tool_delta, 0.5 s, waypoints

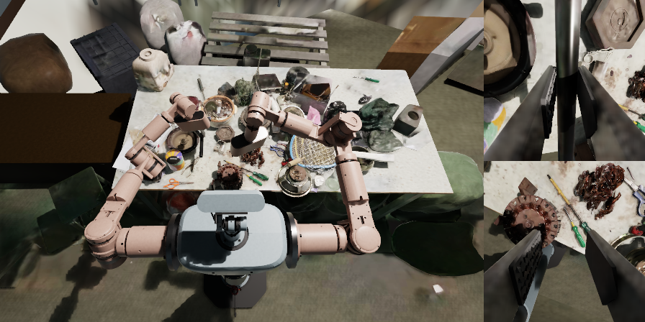R 33 1010 565, -7 99 14, 89 0 45, 39. L -190 1142 757, 20 97 11, 98 -20 3, 17. Camera 1279, 2 89 47, 100 -2 0

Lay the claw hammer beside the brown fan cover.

R500500500500500500499 L503490507499500501483
